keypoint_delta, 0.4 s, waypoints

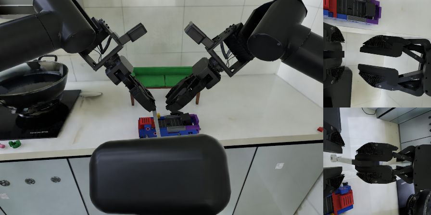R 24 320 505, -72 70 -4, 0 6 100, 26. L -32 327 509, 62 78 -8, 8 -16 -98, 12. Camera 562, 0 55 83, 100 0 0

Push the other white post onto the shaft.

R483494524528514465521524473 L500500500499502512501498488
